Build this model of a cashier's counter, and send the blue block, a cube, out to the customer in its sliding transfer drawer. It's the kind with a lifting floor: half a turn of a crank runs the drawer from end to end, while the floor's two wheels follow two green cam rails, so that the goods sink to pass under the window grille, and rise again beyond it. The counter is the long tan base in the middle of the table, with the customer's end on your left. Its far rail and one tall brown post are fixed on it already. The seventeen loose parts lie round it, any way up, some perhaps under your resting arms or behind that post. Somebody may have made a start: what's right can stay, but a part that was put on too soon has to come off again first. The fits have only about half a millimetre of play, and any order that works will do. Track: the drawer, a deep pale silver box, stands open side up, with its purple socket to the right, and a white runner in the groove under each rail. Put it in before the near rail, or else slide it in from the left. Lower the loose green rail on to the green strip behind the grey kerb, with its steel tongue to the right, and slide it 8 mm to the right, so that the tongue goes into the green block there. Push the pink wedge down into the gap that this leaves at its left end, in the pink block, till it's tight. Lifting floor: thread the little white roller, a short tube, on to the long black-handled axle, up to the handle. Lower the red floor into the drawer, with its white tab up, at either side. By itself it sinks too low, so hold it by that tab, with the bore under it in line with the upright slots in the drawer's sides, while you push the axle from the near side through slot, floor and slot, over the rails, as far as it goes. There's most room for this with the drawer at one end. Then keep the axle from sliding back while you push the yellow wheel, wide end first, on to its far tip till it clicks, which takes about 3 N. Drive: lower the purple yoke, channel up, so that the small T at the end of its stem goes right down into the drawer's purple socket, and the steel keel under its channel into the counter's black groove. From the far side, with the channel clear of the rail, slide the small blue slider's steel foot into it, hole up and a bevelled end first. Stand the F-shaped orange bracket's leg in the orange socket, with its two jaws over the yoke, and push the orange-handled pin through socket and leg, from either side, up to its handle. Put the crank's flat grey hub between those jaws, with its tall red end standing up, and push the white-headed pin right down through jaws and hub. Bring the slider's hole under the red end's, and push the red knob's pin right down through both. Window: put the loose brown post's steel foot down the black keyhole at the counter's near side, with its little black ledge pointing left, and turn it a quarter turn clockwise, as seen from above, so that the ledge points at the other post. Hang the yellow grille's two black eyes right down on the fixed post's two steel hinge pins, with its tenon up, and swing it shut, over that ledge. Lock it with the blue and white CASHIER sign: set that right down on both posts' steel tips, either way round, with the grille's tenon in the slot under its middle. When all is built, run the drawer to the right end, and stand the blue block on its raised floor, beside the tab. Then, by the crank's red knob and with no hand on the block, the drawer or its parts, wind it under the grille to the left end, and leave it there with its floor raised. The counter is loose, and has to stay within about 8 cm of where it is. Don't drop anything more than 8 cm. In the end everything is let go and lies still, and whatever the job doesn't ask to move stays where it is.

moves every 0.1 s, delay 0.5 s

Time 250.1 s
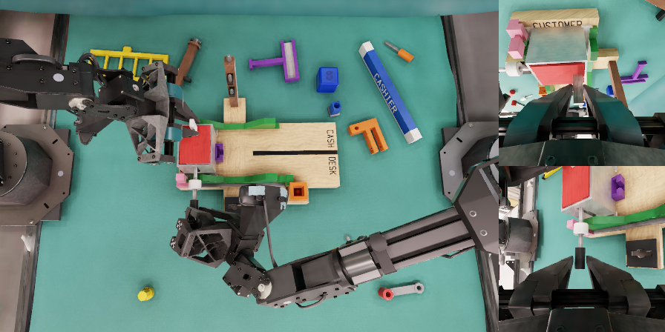C578 R479651264439560552571570503014 L478644297551586505500495600013

hold
hold
R501502502
R502503503 L499502500
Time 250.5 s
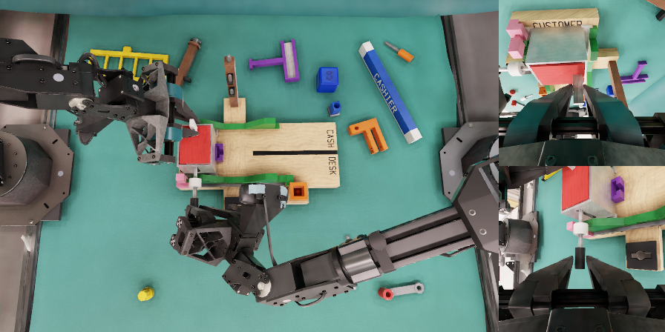C578 R479651265439559553571570503014 L478644297551586505500495600013

R501503505
R500502506 L499502501
R499502507 L499502500
R500503506
R499502506 L498502500
R499502505
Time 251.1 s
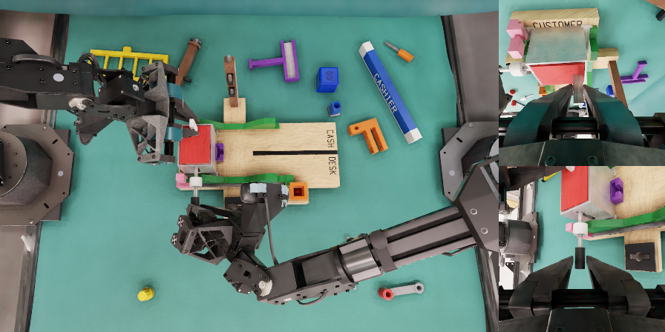C578 R479651265439559553571570503014 L478644297551586505500495600013

R499502505
R499502505
R499502505
R498502506
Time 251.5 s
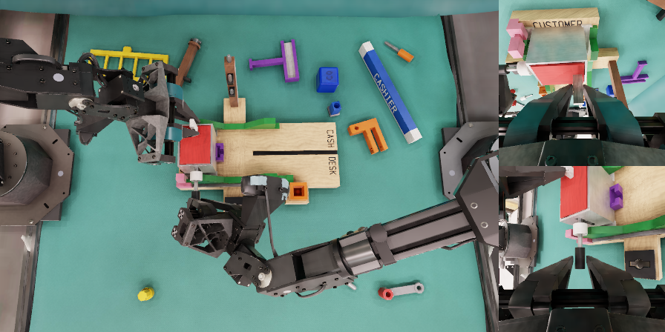C578 R479651268440559553571570502014 L478644297551586505500495600013

R498502504
R499501501
hold
hold
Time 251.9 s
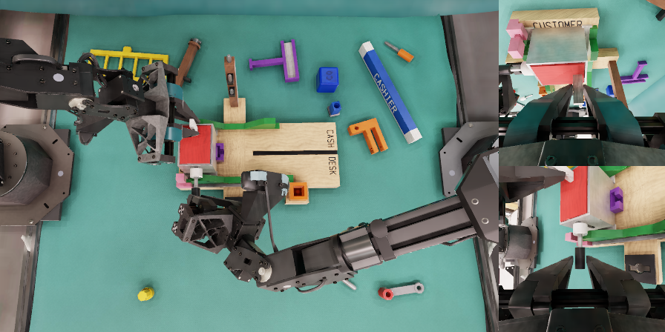C578 R479651269440560553571570502014 L478644297551586505500495600013

R499502499
hold
R499501498
R499502498
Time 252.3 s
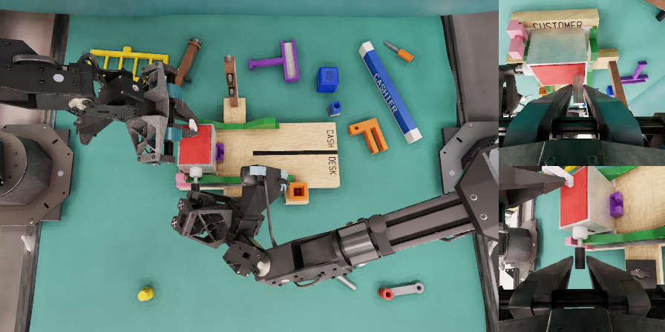C578 R479651271440560553571570501014 L478645297550586505500495600013

R499501498
R500501498
R499500498
R500502498
R500501498
R501501501
R501501503
R501500505
R501499508
R501499510
R501500511
R500500513
R499499515
R500499514
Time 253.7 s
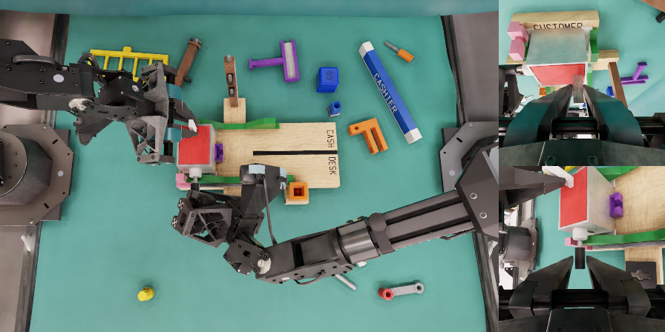C578 R479652271439560552571570503014 L478645297550586505500495600013

R500499511
R501499504
R501499504
R501499503
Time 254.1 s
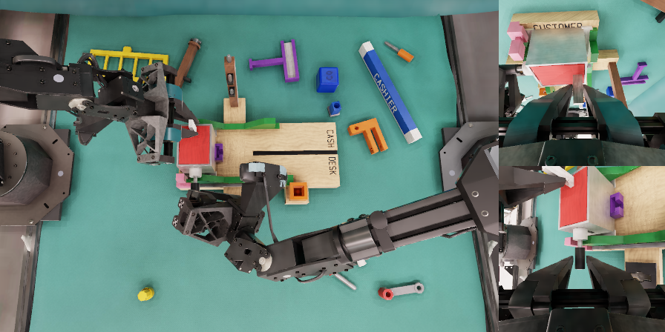C578 R479652272439560552571570503014 L478645297550586505500495600013

R501499503
R501499503
R501499503
R501499504
R500499503
R500499502
R500499503
R500499502
R500499502
R500500503
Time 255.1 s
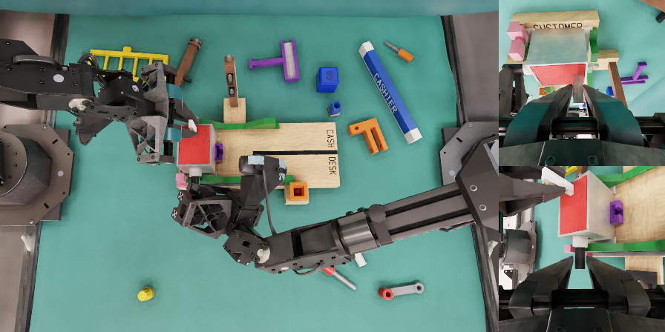C578 R479652275439560552571570503014 L478645297550586505500495600013

R500500503 L500500500500500500524
R499499502 L499501500500500500524
R500499502 L499501500500500500518
R500500502
R500500502 L500495501501500499500
R500499502 L501490500501500497500
L498486500
R500499502 L495485501
L496479501501500497500
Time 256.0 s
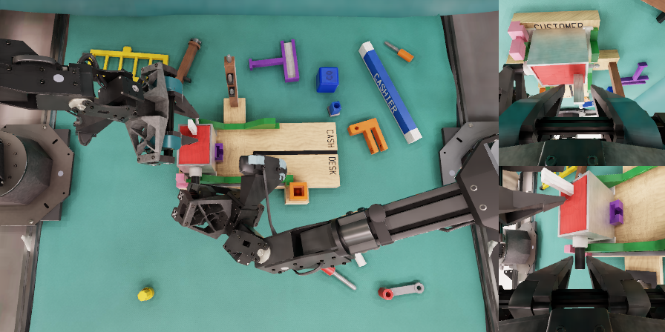C578 R479652275439560552571570503014 L478645297550586504499495600036

L499472502501500496500
R500499502 L498468500501500497500
L495470499501501499500
L489479488501505505500
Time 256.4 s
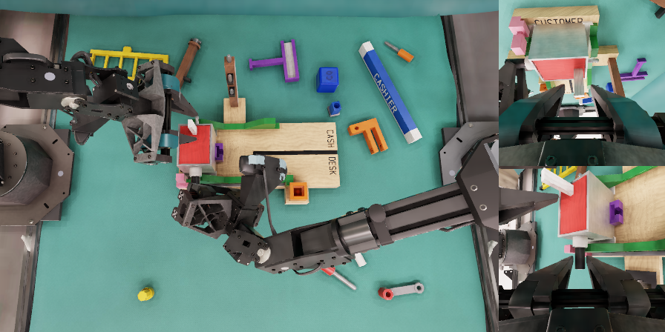C578 R479652275439560552571570502014 L477642297552585505499495600036

L484487478502510510500
L477499464504517517500
L473506457506522520500
L473510456509524521500
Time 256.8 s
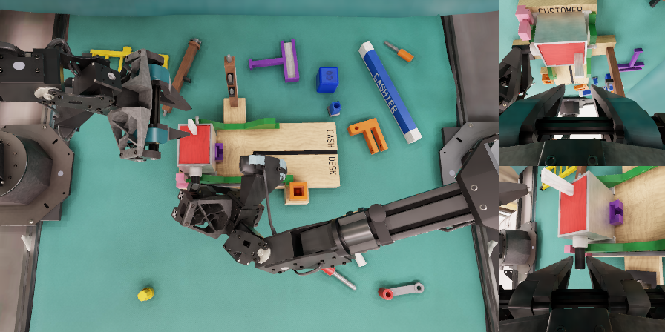C578 R479652275440560553571570502014 L476633296555584505500495600036

L474511459510525520500
L477513462511525520500
L479513466512524519500
L483511467514525517500
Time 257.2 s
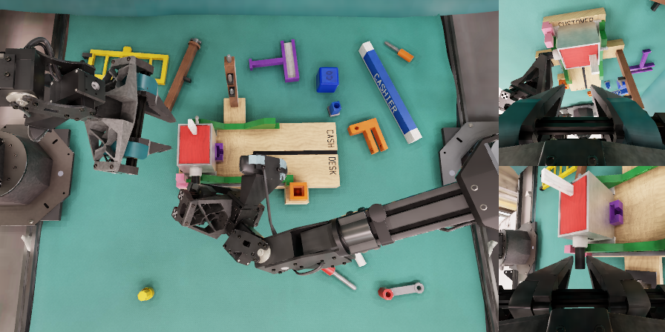C578 R479652275440560553571570502014 L469629288543590500514493599036

L486509468514525516500
L491507468514525514500
L494508468515524513500
L497510466516524513500
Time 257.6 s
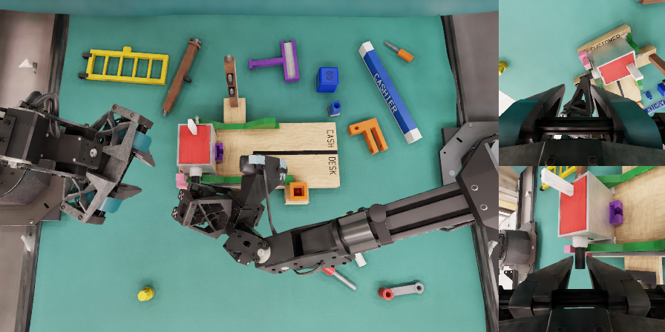C578 R479652275440560553571570502014 L459632273520598501546490588036

L498513464517524513500
L500517462518525512500
L503519459519525511500
L504523455520524510500
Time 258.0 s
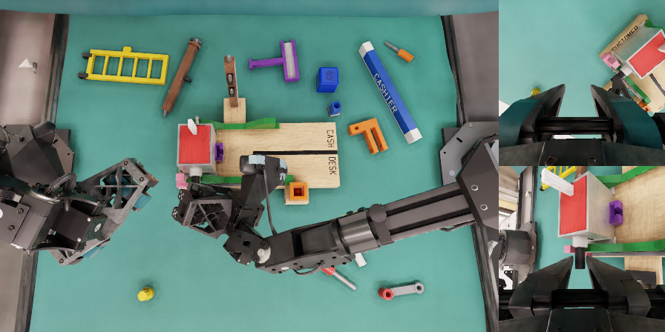C578 R479652275440560553571570502014 L454635261504599513572488568036

L504525452520524509500
L502528448520524508500
L501530446521524507500
L494522453520521506500
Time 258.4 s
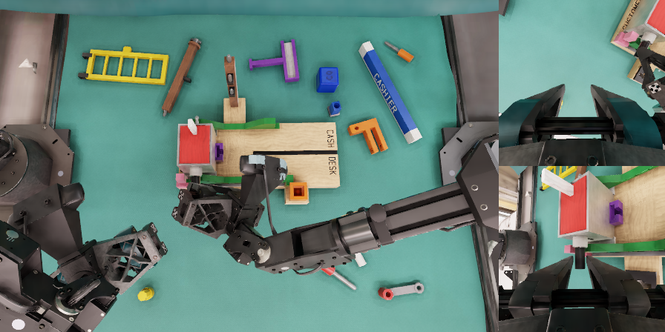C578 R479652275440560553571570502014 L454639248496595532591490541036

L488512462518519504500
L492503479512511501500
L498498493506505500500
L503496502
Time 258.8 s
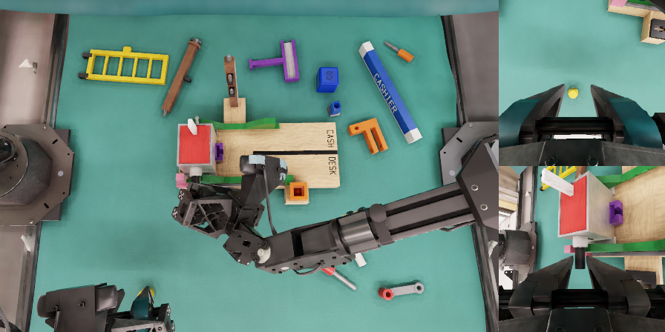C578 R479652275440560553571570502014 L455649230498584554599496510036

L504496504
L505496505
L504496504
L504497504
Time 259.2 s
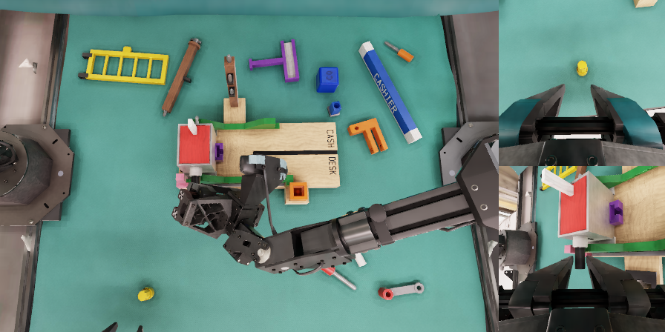C578 R479652275440560553571570502014 L452654217506573568599501489036

L503498502
L501498501
hold
hold
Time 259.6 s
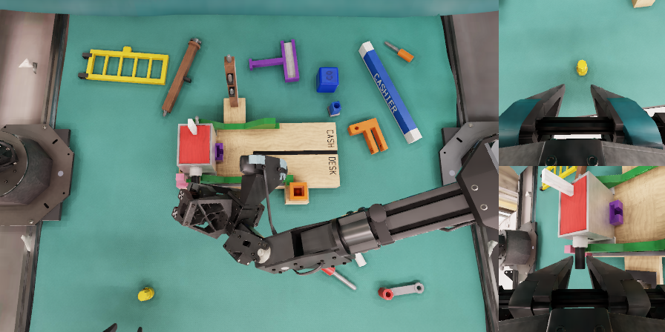C578 R479652275440560553571570502014 L452653217507572569599501488036

hold
hold
hold
hold
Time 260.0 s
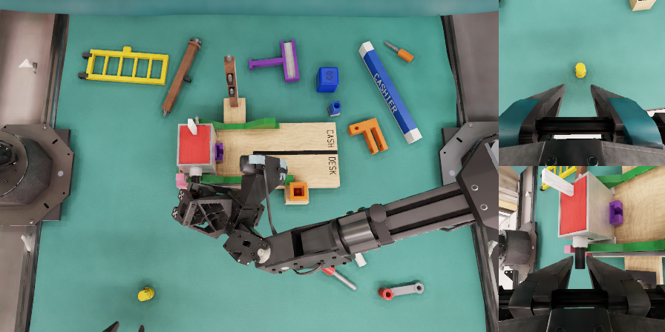C578 R479652275440560553571570502014 L452653218507572569599501489036

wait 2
L496504506505504500492
L490510510510509500492
L487510508513516499500
L485508502514521499500
L486507499514522498500
L489506499514522497500
L494506496511520496500
L499506493508518496500
L500506495505511497500
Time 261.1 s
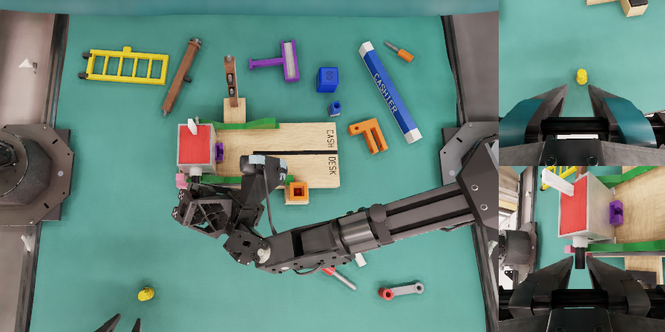C578 R479652275440560553571570502014 L451654220516565575598501478028

L499507499503505499500
L498507502503502501500
L498507503503501501500
L498507503503501501500
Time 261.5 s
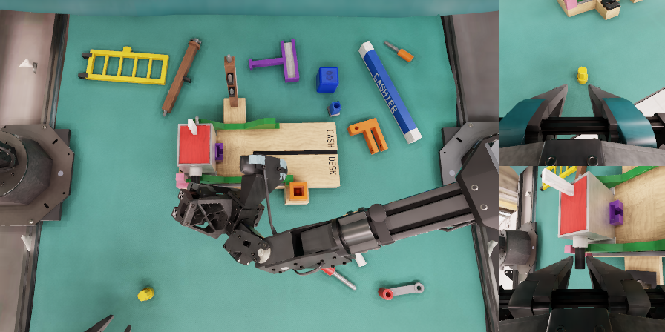C578 R479652275440560553571570502014 L449653218538554575589500455028

L498506503
L498505502
L498503500
L498502500
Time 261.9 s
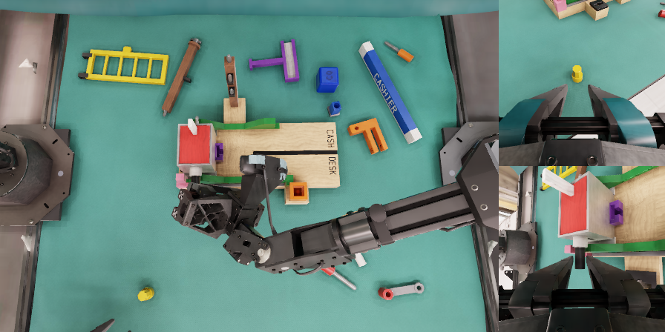C578 R479652275440560553571570502014 L450653216544552573586499449028

hold
hold
hold
hold
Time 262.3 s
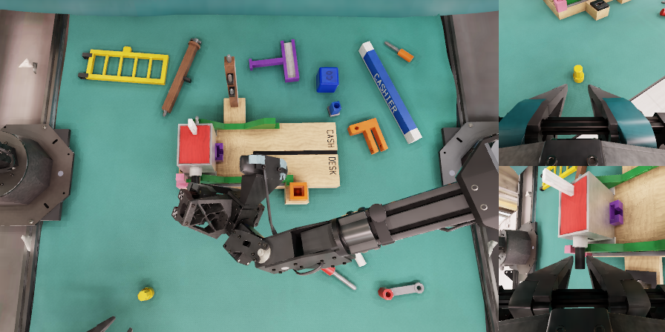C578 R479652275440560553571570502014 L450655217544551574586500449028

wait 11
L503507512502499500500
L506514524504499501500
L510516524502499500500
L515513520500498499500
L514510516
L511509513
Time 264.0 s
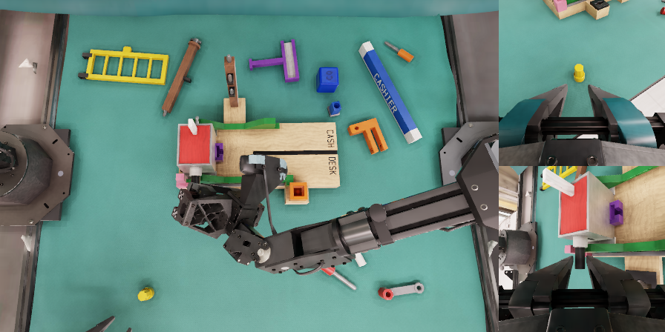C578 R479652275439560553571570502014 L449655218544551574586501448028

L510508511499499499500
L509507509
L508505507498499499500
L507503505
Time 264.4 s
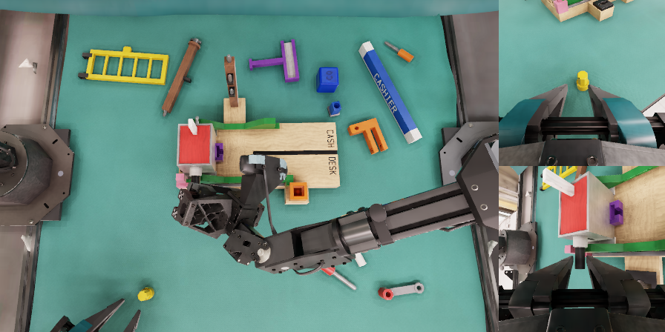C578 R479652275439560553571570502014 L452659224544549575585503448028

L505502504
L503501503
L502500503
L502500503
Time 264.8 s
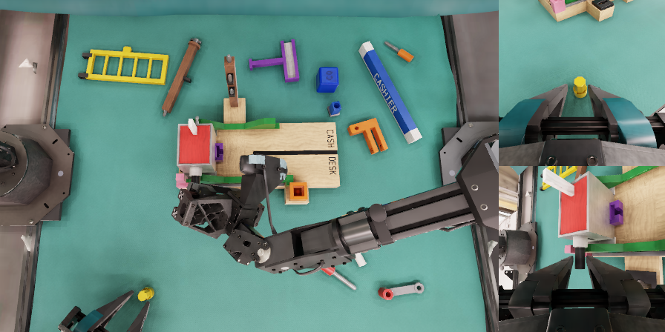C578 R479652275439560553571570502014 L455662227545549575585502448028

L502500502
L502500502
hold
hold
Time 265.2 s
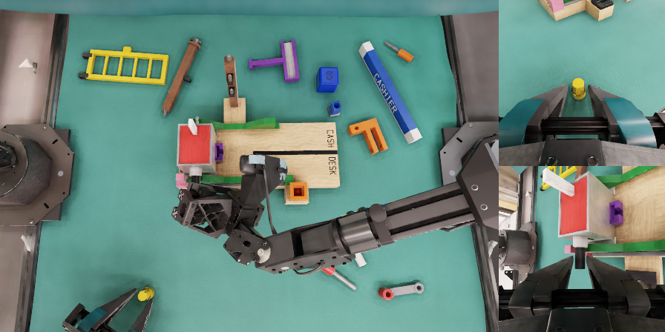C578 R479652275439560553571570502014 L456662227545550574585501448028

hold
hold
hold
L500500500500500500471
L500499499500500500471
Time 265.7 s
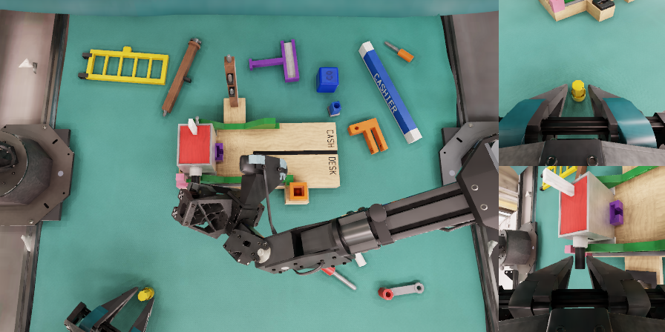C578 R479652275439560553571570502014 L456663228544550575586501449028

L500499499500500500485
L500500500500500500485
L500499500500500500485
hold
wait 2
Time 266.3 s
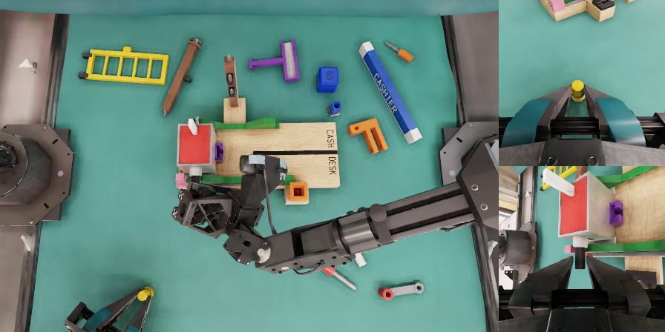C578 R479652275439560553571570502014 L456663228544550575586501449015

hold
L505473490495500497490
L509446481490500495490
L512428482490500496490
L512424490494499499490
L511426505496496503490
L511428516496494506490
L510436531494490512490
L510444541493488517490
L509459546490487522490
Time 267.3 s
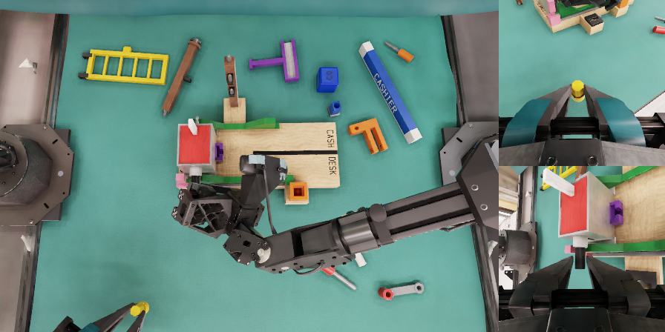C578 R479652275439560553571570502014 L458646224545554571586495449015

L509472547488487524490
L508482545484488523490
L507488543481489521490
L506493540478491519490
